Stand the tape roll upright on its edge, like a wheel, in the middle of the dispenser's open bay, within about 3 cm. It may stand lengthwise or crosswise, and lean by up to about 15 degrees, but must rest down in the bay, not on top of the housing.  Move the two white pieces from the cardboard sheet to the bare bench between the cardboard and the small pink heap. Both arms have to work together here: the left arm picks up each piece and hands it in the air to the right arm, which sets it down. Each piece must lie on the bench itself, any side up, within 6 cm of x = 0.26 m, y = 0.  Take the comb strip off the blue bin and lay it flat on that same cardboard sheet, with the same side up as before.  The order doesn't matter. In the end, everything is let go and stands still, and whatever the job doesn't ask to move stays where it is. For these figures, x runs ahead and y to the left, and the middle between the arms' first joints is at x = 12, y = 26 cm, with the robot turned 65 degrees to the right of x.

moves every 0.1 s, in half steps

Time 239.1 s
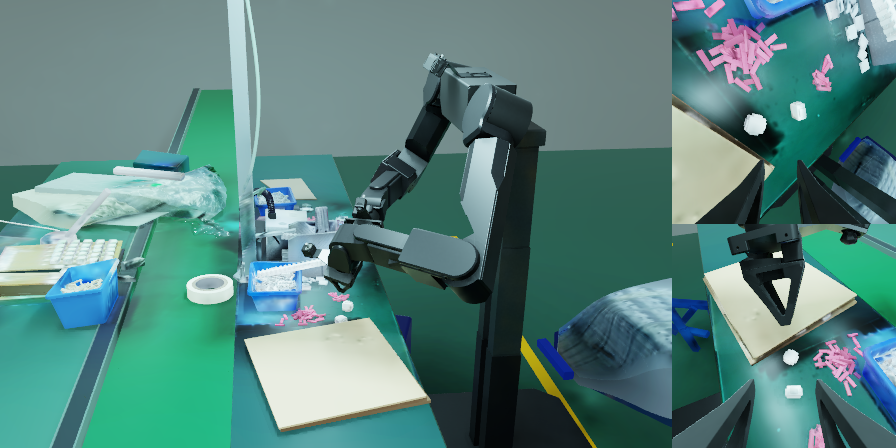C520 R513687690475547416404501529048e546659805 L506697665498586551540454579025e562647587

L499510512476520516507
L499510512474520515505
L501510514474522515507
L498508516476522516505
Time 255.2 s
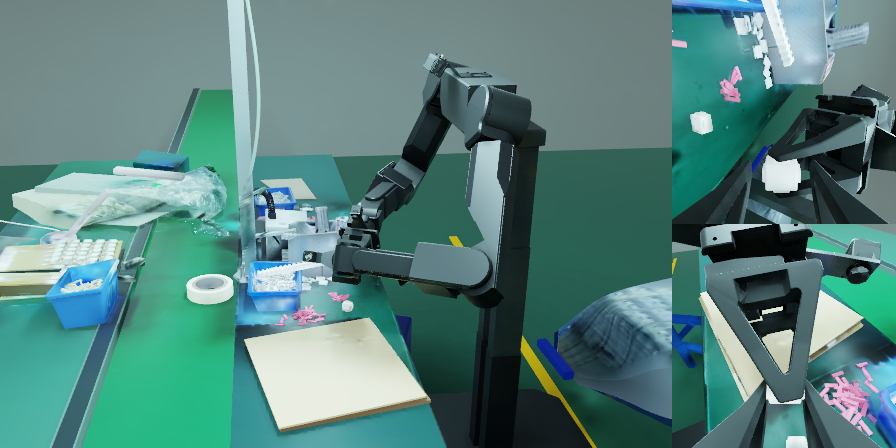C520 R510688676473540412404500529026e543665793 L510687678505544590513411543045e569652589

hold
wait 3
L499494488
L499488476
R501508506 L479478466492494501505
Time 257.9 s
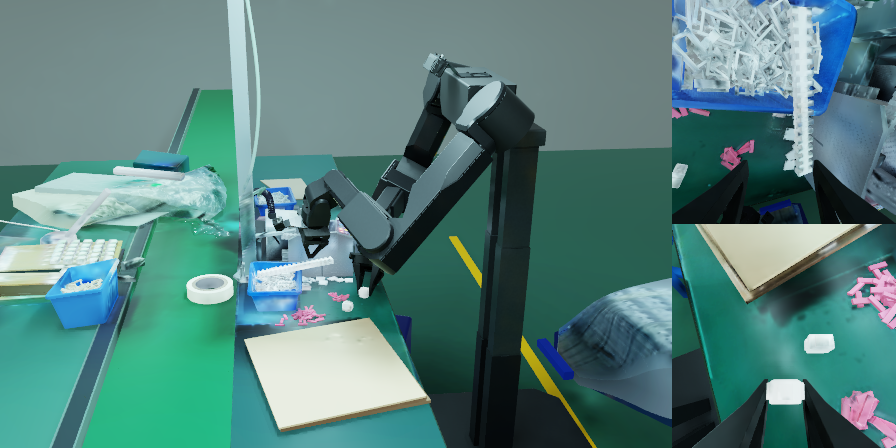C520 R519715691481575437404500529026e545664796 L483690708484592535476462589050e524650630

R495524508 L491498543490498503500
R495520506 L487498525490498503500
R497518506 L485500512492496503500
R495518506 L487500511494498503500e498502524
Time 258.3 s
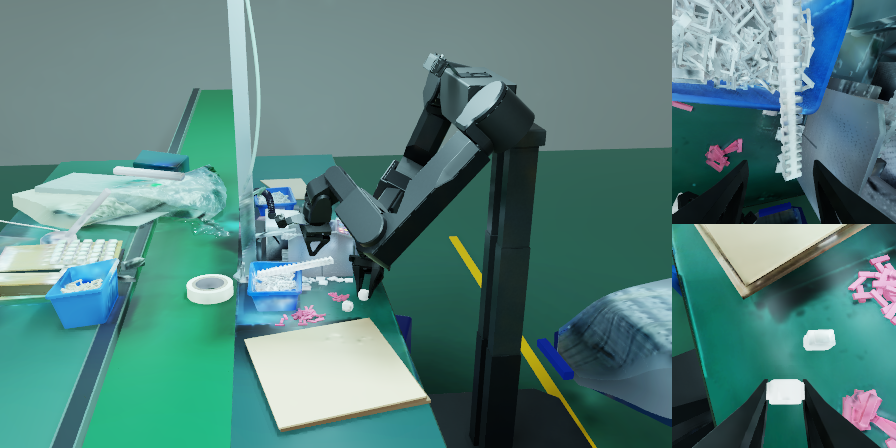C520 R518716691481575437404500529026e545664796 L483691713483594529474467591050e522650638

R495520506 L489500513
R495522506 L500508516
R498522504 L501512512
R498520504 L503512510
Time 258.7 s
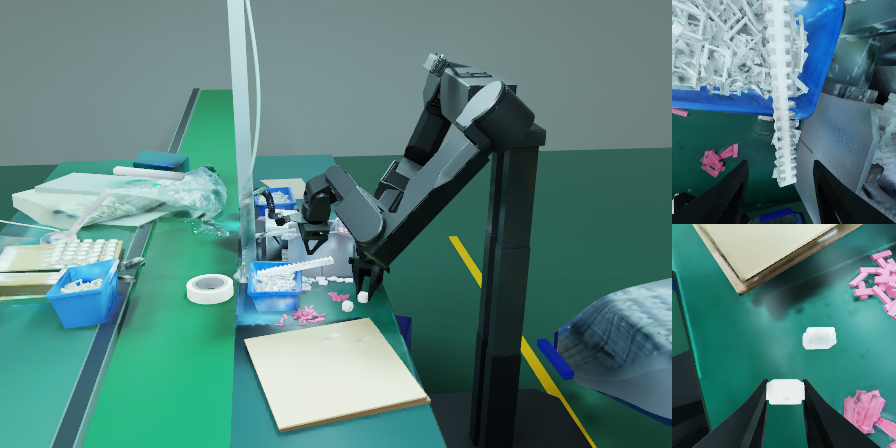C520 R518718691481575437404500529026e545664795 L482692715483594528475468591050e522651640

R497516506 L501508506
R495512506 L498502504
R497510506
R495510506
R495510506
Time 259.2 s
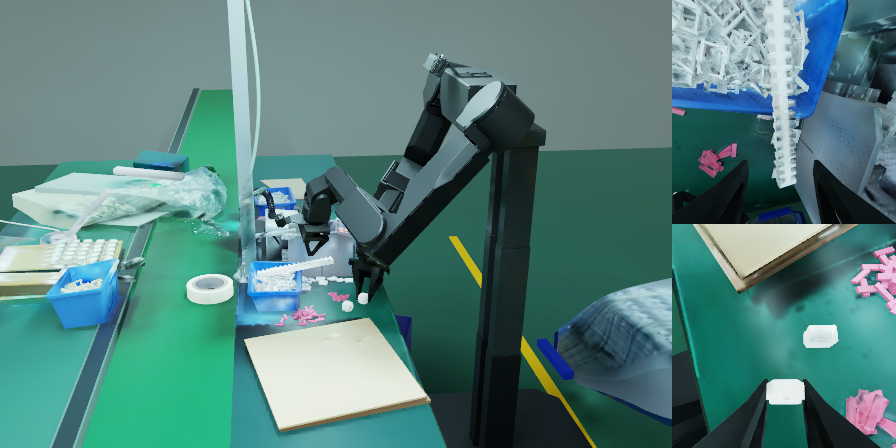C520 R518719691481576437404500530026e545665795 L483692715483594528475468591050e522651641

R498508504
R498504502
hold
hold
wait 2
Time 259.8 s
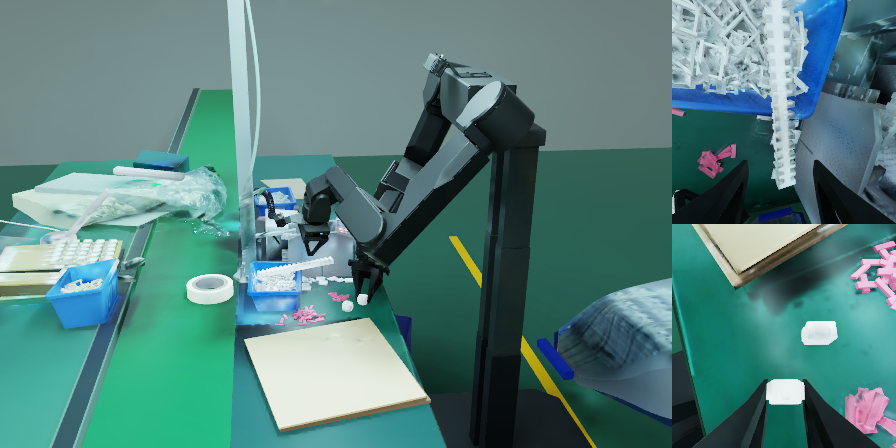C520 R518720692481576438405500530026e545665795 L482692715483594528475468591050e522651641

R500500500502500500519 L500502502
R500500500502500498519 L500506502
R502492504500500500516 L500516504498500500500
R501484512 L499526506496502498500
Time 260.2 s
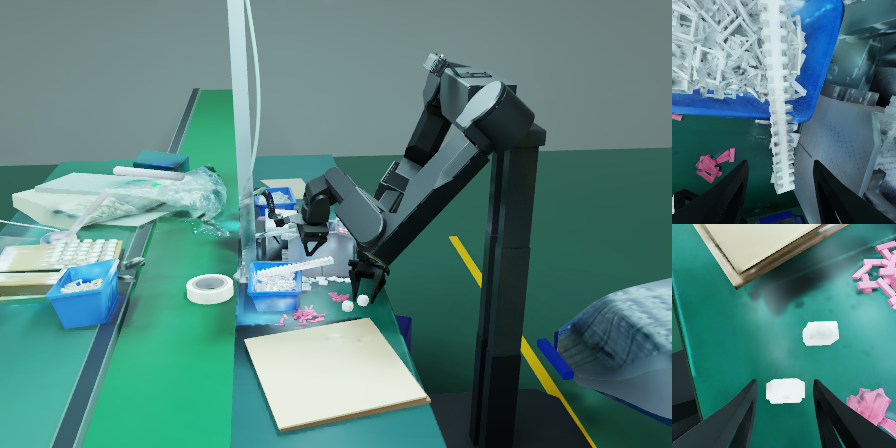C520 R518720692481576438404500530044e545665795 L481693716481594528475468591050e522652642

R507466527500500500505 L501534508494502495500
R510452539 L501536506494502497500
R508462535 L506526505
R503470524 L506528503494502495500
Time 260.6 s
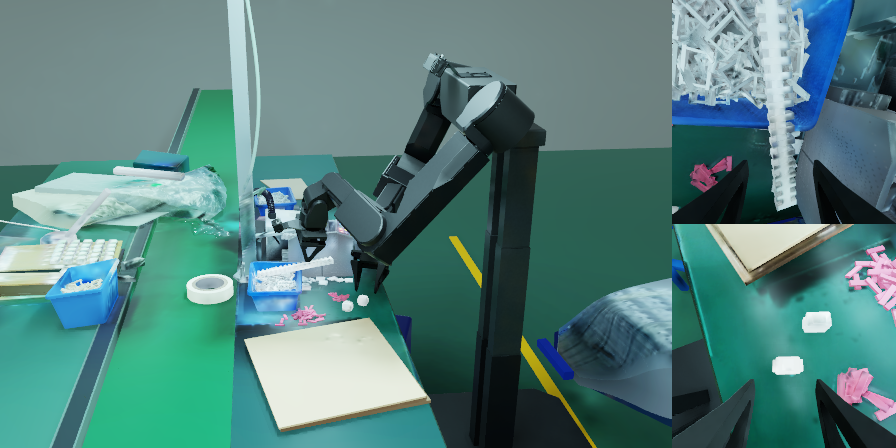C520 R520715696481576438404499528048e546662800 L481698717483595526476470592050e522652644

R504474519 L501532506494504497500
R504480519 L499534508494504497500
R498490516 L502530504494502497500
R499492508 L504528500
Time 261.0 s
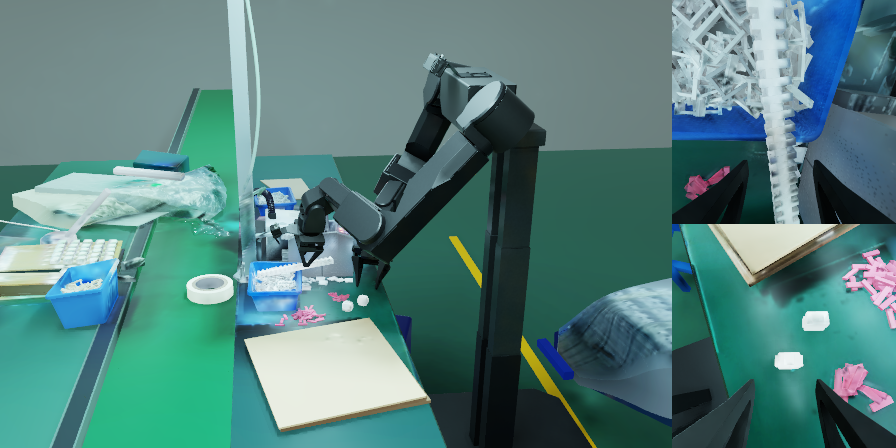C520 R521712697481576438404499528048e546661802 L479703719484596523478473594050e522652647

R499492508 L506524503496502498500
R499492508 L506522503
R499492508 L504522502496502498500
R499496508 L506520503
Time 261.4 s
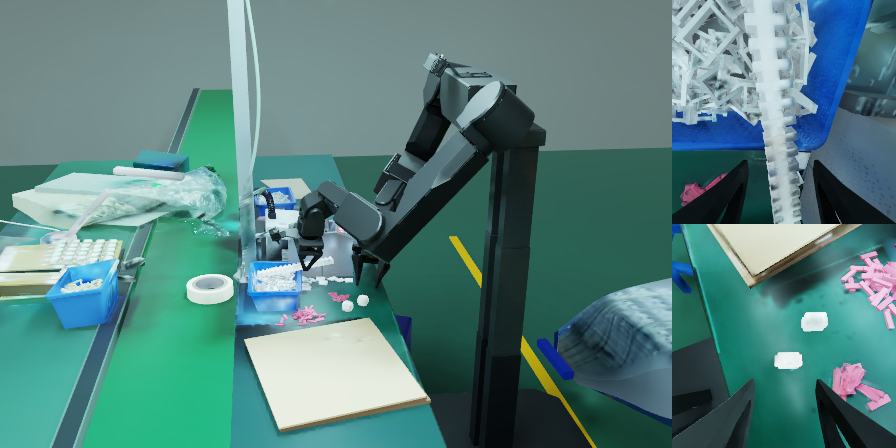C520 R521712698481576438404500529048e547661802 L479706720485596522479475594050e522653649

R499500506 L506518503
L506514503498502498500
L506512501
L506508501
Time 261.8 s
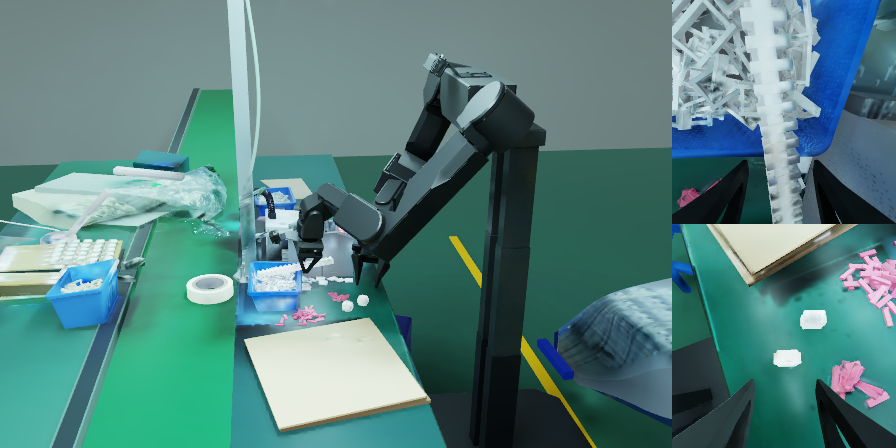C520 R520711698481576438404500529048e547660803 L479707720485596522479476595050e522653650

L506504501
L506504501
L506504501
L504504500
L504502500
L504502500
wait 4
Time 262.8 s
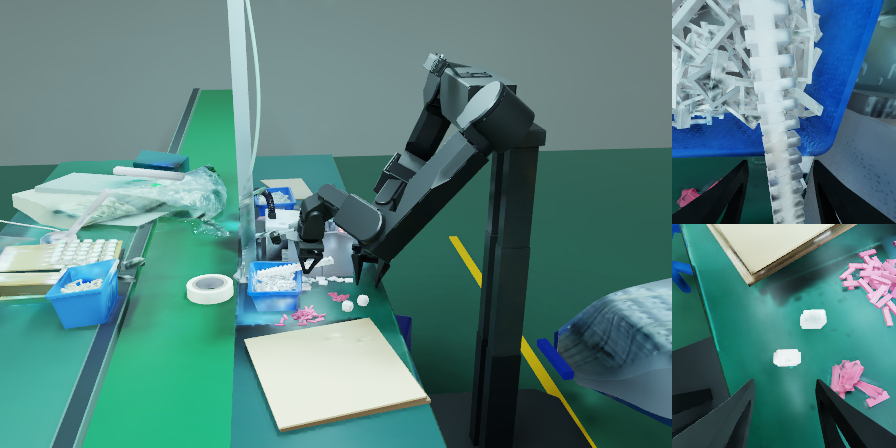C520 R520711698481576438404500529048e547660803 L480708720485597521479476595050e522653650

L500500500500500500460
L500500500500500500460
L500500500500500500475
L500500500500500500487
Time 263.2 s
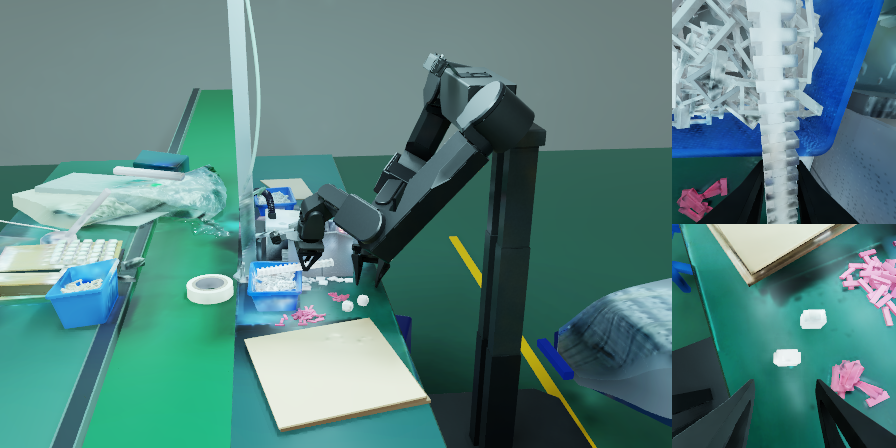C520 R520711698481576438404500529048e547660803 L480708720485597521479476595024e522653650

L500500500500500500487
L500500500500500500487
L500492498
L500484498
L499462494
